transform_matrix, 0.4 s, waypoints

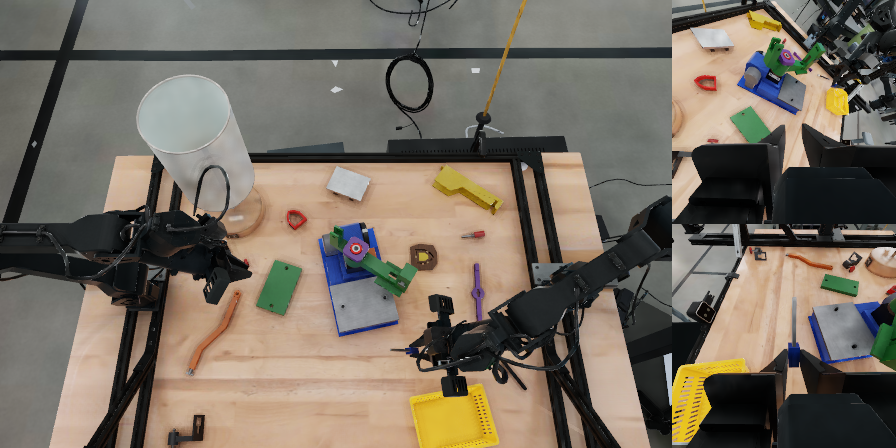R -132 -126 125, -5 70 -71, 100 8 0, 12. L -2 199 214, -1 -76 -65, -77 -41 49, 16. Camera -271 15 1049, 40 1 -92, 1 -100 -1
right matrix: -0.057 0.997 -0.050 -0.132 0.710 0.075 0.700 -0.126 0.702 0.005 -0.712 0.125; gripper: 0.012
left matrix: 0.636 -0.771 -0.010 -0.002 -0.507 -0.409 -0.759 0.199 0.581 0.488 -0.651 0.214; gripper: 0.016

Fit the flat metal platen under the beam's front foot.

right matrix: -0.327 0.945 -0.010 -0.111 0.868 0.304 0.392 -0.172 0.373 0.119 -0.920 0.090; gripper: 0.000
left matrix: 0.636 -0.772 -0.010 -0.002 -0.508 -0.409 -0.758 0.199 0.581 0.488 -0.652 0.214; gripper: 0.017
